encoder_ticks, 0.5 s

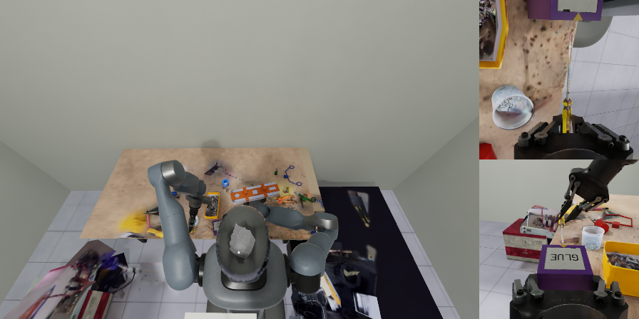R joints -12 56 -60 92 37 1 -32, 303 161 36, -17 89 -42, 98 19 0, 68. L joints -58 -74 144 -97 -69 24 55, 274 330 63, -53 25 -81, -85 -16 50, 15. Camera -122 -9 1254, 62 3 -78, 1 -100 -3
1914,2690,1369,3092,2474,2060,1683,68,1387,1209,3690,939,1267,2324,2668,15

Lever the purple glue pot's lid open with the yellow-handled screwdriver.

1914,2690,1369,3092,2474,2060,1683,27,1390,1197,3677,942,1256,2335,2671,0
